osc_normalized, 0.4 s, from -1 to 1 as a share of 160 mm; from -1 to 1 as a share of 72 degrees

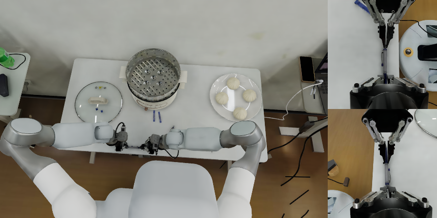R 337 123 11, -1 64 -77, 100 1 0, 5. L 335 200 13, 1 -26 -97, -100 -2 -1, 8. Camera 59 -9 1381, 35 1 -93, 7 -100 1

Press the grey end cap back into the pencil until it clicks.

[0.000, 0.000, 0.004, 0.000, 0.000, 0.000, 0.50, -0.001, 0.002, 0.004, 0.002, 0.000, 0.000, 0.50]
